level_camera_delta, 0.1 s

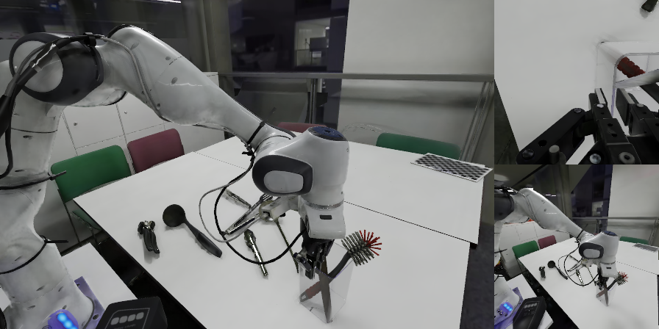R 128 486 439, -2 100 1, 76 1 65, 19. Camera 637, -2 42 91, 100 6 0

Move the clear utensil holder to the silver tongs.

R499502499499500498482
